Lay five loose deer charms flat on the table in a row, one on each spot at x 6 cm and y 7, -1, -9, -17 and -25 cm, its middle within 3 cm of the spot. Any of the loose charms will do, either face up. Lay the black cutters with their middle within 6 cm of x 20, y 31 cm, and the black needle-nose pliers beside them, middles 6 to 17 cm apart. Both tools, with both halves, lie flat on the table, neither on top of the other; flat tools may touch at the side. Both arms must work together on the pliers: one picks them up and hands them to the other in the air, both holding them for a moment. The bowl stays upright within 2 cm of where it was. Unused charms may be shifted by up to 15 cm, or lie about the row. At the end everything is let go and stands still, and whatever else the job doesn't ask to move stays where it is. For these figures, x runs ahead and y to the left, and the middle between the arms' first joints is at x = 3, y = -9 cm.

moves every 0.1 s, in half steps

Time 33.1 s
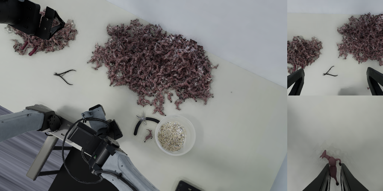C581 R464683249486592536589496545018 L438612319524588540588498453098

R446484450508472514500
R452484465508476514500
R458484476508480514500
R460484481507484512500
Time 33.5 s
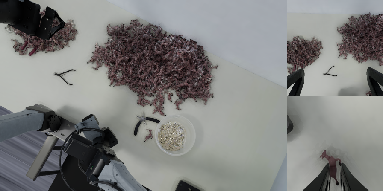C581 R460685243480592534584498554018 L438612319524588540588498453098

R466486485507486512500
R471490492506488510500
R478498498506492509500
R480502504505494507500
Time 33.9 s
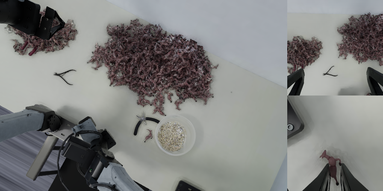C581 R457685242477591535583499556018 L438612319524588540588498453098

R482508503505494507500
R484514504504494505500
R486516503503494503500
R489514500501494504500
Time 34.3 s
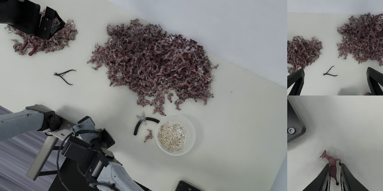C581 R456686242476590536582500557018 L438612319524588540588498453098

R491508499501494504500
R491506499501494504500
R492504501
R492504501
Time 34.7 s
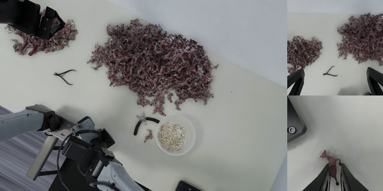C581 R455686242475590535582500558018 L438612319524588540588498453098

R494504500
R496504500
hold
hold
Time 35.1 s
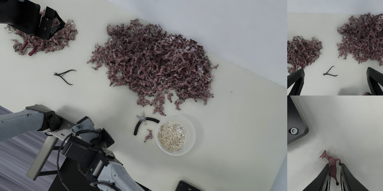C581 R455687242473590535581501559018 L438612319524588540588498453098

hold
hold
hold
R502500499500502500514
R502500499500502500514
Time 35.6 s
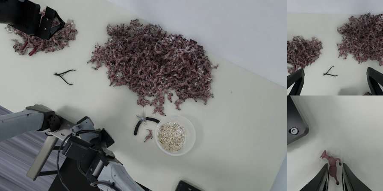C581 R455687242473590535581501559027 L438612319524588540588498453098

R502500499500502500509
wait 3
R507478495502504499500
R515456488502508499500
R527448487506524500500
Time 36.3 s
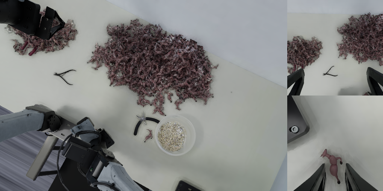C581 R455687241474590535581501558031 L438612319524588540588498453098

R543440489511538500500
R554436496515550500500
R562442504518558502500
R571448506520560501505
